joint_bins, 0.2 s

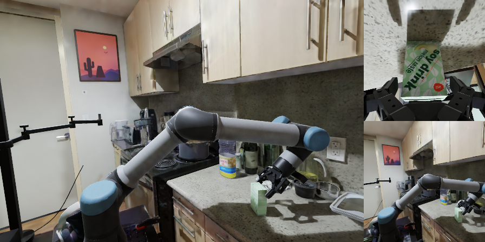R joints -206 -39 48 -54 -93 -2, 604 -156 89, -66 26 -70, -38 -93 1, 84. Camera 21 -655 476, 42 90 -11, 90 -43 -6

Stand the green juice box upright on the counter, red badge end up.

128 139 86 159 128 128 254
